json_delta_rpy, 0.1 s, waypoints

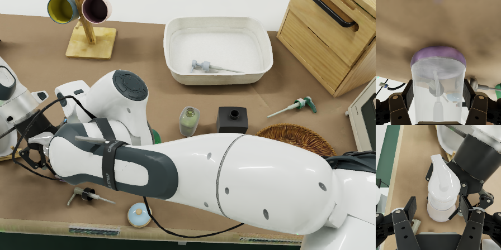R 333 312 149, -1 63 -78, 100 0 -1, 68. L 338 324 42, -47 -51 -72, 74 -67 0, 69. Camera -3 1 851, 52 -1 -86, 4 -100 4

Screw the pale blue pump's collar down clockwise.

{"right": {"position": {"x": 5.4, "y": 14.2, "z": -6.0}, "rotation": {"roll": 0.5, "pitch": -0.3, "yaw": -0.6}}, "left": {"position": {"x": 0.0, "y": 0.1, "z": 0.0}, "rotation": {"roll": -0.1, "pitch": 0.0, "yaw": 0.3}, "grip": 0.34}}
